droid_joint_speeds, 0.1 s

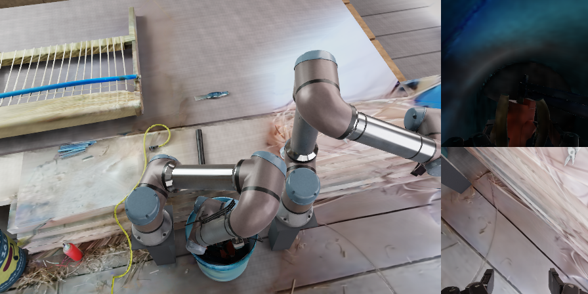R joints -13 -95 116 -110 -89 31, 31 -728 288, 0 0 -100, 73 -69 0, 68. L joints -24 -27 146 -209 -99 236, -33 -27 -142, -13 5 -99, -18 98 7, 67. Camera -491 78 1363, 55 -7 -83, -13 -99 0

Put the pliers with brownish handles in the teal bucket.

[0.00, 0.00, 0.00, 0.00, 0.00, 0.00, 0.22, 0.00, 0.09, -0.05, -0.04, 0.00, 0.00, 0.69]
